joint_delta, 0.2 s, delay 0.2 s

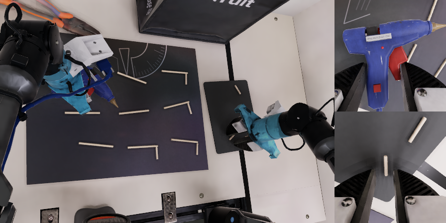R joints -19 87 -44 0 53 35, 215 -357 27, -3 1 -100, -79 -61 2, 23. L joints -20 108 -75 -25 58 56, 334 84 60, -1 -38 -92, -89 -42 19, 45. Camera 153 195 720, 17 -44 -88, -9 -90 43

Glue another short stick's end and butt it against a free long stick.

R495513528499452495497 L500500500500500500455
